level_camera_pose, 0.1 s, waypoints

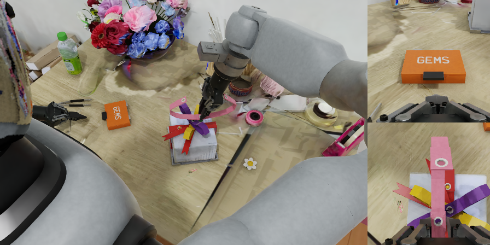R 50 658 509, -31 95 -5, -15 1 99, 20. L -357 807 614, 85 47 24, 28 0 -96, 0. Camera 848, 0 81 59, 100 0 0
R513664377469595495485501599020 L411702404585547524528500404000

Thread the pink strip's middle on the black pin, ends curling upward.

R513667377469595495485500599009 L411702404585547524527500404000
